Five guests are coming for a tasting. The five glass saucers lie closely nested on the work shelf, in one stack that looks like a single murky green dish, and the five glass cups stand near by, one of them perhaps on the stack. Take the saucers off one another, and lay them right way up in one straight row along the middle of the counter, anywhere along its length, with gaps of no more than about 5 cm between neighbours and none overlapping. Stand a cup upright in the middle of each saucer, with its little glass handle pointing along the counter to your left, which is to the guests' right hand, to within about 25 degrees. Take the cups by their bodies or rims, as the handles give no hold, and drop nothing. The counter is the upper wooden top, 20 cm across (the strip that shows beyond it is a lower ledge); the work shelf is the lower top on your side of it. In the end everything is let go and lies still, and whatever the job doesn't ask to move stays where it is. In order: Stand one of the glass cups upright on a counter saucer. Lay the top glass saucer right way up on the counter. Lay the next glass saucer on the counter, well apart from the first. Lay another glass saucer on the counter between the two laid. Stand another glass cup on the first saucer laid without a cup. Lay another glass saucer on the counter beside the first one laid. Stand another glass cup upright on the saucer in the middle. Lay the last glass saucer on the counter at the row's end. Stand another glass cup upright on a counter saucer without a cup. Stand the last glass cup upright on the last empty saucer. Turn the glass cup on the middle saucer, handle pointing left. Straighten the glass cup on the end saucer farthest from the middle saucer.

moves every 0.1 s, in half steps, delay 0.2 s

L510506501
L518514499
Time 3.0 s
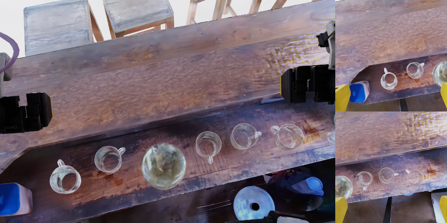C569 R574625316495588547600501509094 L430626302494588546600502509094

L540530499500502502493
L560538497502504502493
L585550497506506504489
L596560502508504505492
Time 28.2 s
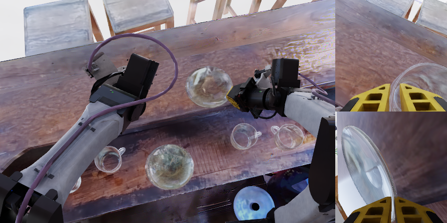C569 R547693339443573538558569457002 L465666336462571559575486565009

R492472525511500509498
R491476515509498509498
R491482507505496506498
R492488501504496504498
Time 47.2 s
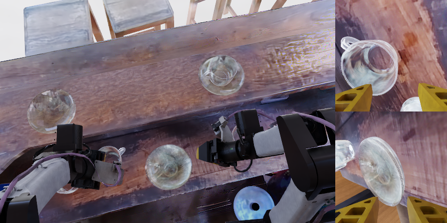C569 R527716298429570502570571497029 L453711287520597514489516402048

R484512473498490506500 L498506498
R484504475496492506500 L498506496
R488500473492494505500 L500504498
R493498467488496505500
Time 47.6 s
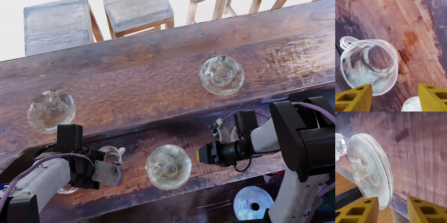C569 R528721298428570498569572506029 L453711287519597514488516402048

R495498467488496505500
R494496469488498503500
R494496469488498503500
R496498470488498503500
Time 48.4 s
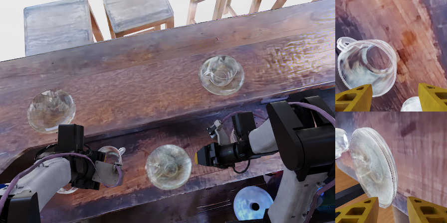C569 R526721296427568496568573507029 L453712287519597513487516402048

hold
hold
hold
hold
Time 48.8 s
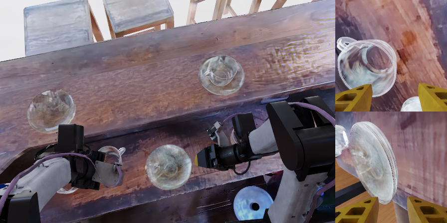C569 R526721294427568493567574505029 L453712287519597513487516402048

R496506500
R492512499
R490518499
R490522499
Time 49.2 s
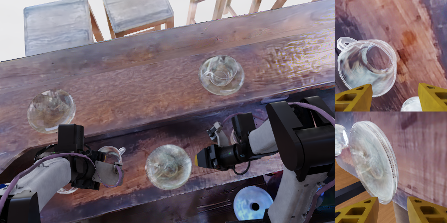C569 R526721294427568493567574506029 L453712287519597513487516402048

R486522503
R480520504
R477518508502506500494
R479516510502506500494
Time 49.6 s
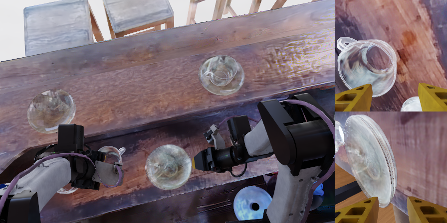C569 R525724292427568492567574507029 L453712287519597513487516402048

R489510513502508498492
R495506514502508498495
R499504514502506498500
R501504512502506498500
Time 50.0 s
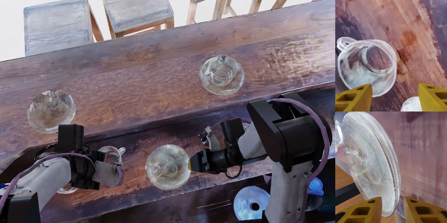C569 R521726292426567491567574507021 L453712287519597513487516402048

R501504510
R501504510
R502506506502504496495
R504506504500502496495
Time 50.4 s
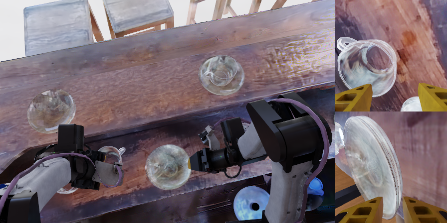C569 R521726293426567492566574506019 L453712287519597513487516402048

R504506500
R504504500
hold
hold
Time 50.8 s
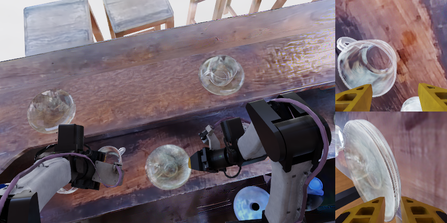C569 R521726293426567494567574506015 L453712287519597513487516402048

R500500500500500500484
R500500500500500500484
hold
hold
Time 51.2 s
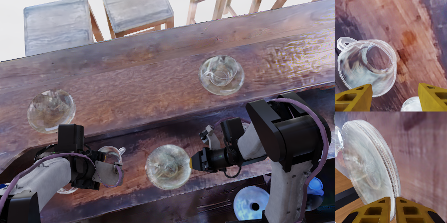C569 R521726293427568494567574506004 L453712287519597513487516402048

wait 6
L502506500500496500500
L504510502500492500500
L510528505500488500500
L512542505500484500500
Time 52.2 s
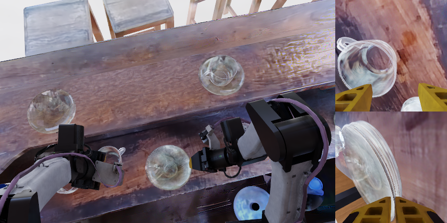C569 R521726293426567494567574505003 L453712287519597513487515402048

L512556505500486500489
L510560505500488502489
L505548510504490502491
L501536512506492502500
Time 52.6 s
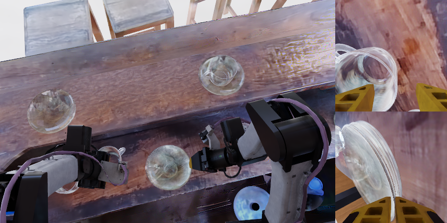C569 R521726293426567494567574505003 L456718287519598511490513401040

L497520510508494503485
L496510504506494502486
L496506498502496502493
L497506492
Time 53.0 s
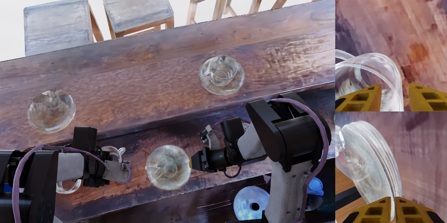C569 R521726293426567494567574505003 L457723289519597513492514401028

L497506490
L497506490
L497504490498498502487
L497504492498498502487
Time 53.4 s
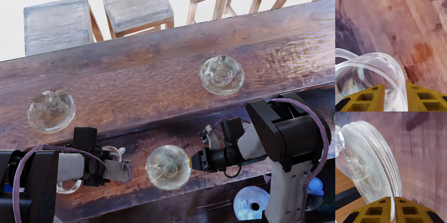C569 R521726293426567494567574506003 L457723290518597515493516402021

L498502496500498500486
L498502498500500500493
L498500498500500500494
L498500496500500500494
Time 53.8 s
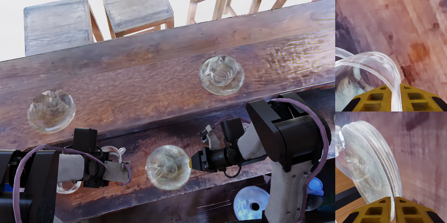C569 R521726293426567494567574506003 L456724289518597514494515401007

L498492496500500500494
L498484498
R495490508504500500497 L500462496500496500494
R489480513508500503497 L500440496500492500494
R487466513508500503497 L505410492502478500494
R487454511506500502497 L509392485502466498494
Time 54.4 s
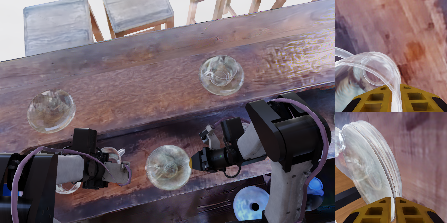C569 R520726293426567494567574506003 L456723288517598513494514401007

R487448511504502504497 L515376469498444498494
R486446505501502510497 L515368459496428498494
R478428498497502514497 L512366455492408497494
R474408496497502518497 L504368454490394497494
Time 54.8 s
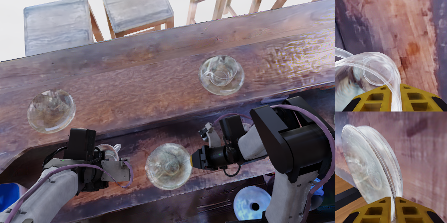C569 R522724295431572497572569509003 L458706286515597520511519402007

R464374495496504520497 L488382473490382499494
R459352489494506522497 L475392492490378499494
R450338478490510519497 L454408528494374502494
R442336471484514519497 L441418557498376502494
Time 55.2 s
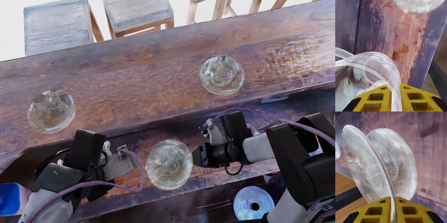C569 R521713295432573500573567511003 L461686281507597523553516417007

R431348488483516517497 L431428587502378502494
R421358510481520516497 L421434606506380504494
R410382545483522517497 L420436616508382505494
R400400568485522517497 L420440618510386505494
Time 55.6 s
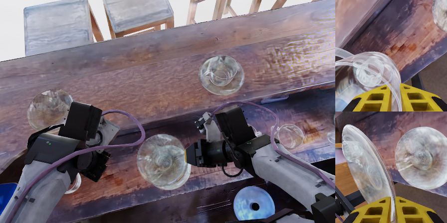C569 R515694293431573503572568511003 L456677288495598518588513453007

R392426598488522519497 L417452612507386507494
R384448615490520519497 L413464605507386507494
R383466627494520522497 L408488593503386508494
R381472635498518524497 L407502585503386508494
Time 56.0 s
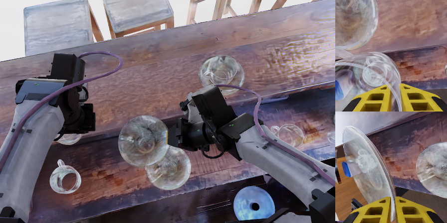C569 R501683303433574505575567499003 L444671311485598511598514516007

R385478629504516526497 L410518571501396508494
R390482621506514529497 L413526561503406508494
R406482597506510529497 L426522544503426508494
R415480579506508529497 L435516533501442508494
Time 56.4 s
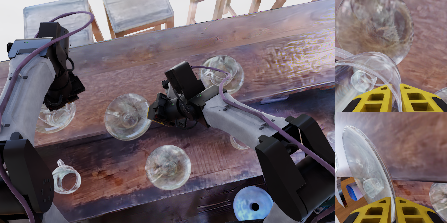C569 R490688320436577508576564490003 L433674325481598502579515559007

R436478551506504525497 L452504518501462508494
R451480532502502522497 L463496509501478508494
R462476517500500520497 L472488500501488508494
R469476512499500518497 L476482498501492508494
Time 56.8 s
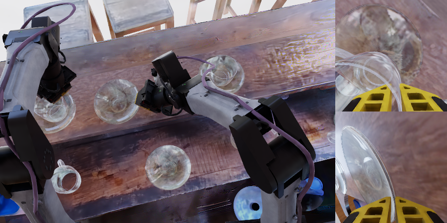C569 R481692333433573513573568488003 L425682333481598495556515582007

R471474510499500518497 L476482500499494508494
R473474508499500516497 L476482500499496508494
R473474508499500516497 L476482498499498508494
R473474508499500516497 L476482496499498508494
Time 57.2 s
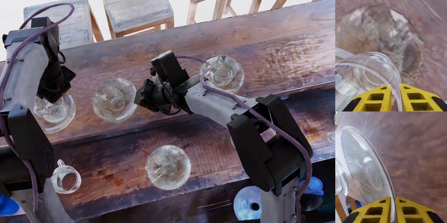C569 R480693333433573513572569488003 L424682333481598495553515583007

R473474508501498516497 L480482496499498508494
R477474506503498514497 L486486497
R480474504503496512497 L494490498
R484474503503496510497 L498496498
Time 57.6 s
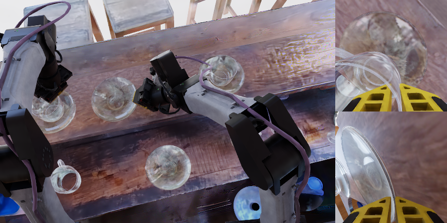C569 R479693334432572513570569486003 L422681333478597494552516584007

R488476503503496508497
R492484501503498506497
R496488500
R498492500
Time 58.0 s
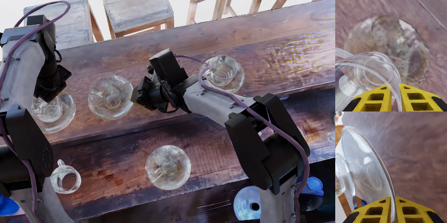C569 R477691335429569513568572487003 L421681332477597494551518584007

R502494500
R502496498
R502496498
R502496498
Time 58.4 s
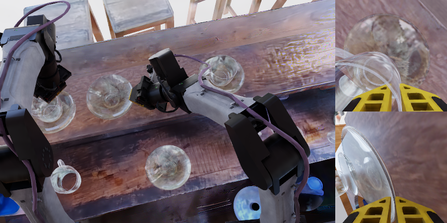C569 R476690335428568513567573487003 L421681332477597494551518584007

R502496498
R502496498
R502496498
R502496498
R502496498
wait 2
R502504498
R502506500
R502504500
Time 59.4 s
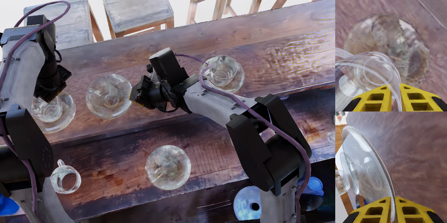C569 R476690335428568514567573488003 L421681332477597494551518584007

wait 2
R500508502 L500504504
R498514504 L498512506
R494524505 L495524512
R491534507 L491538513
R493538507 L493542511
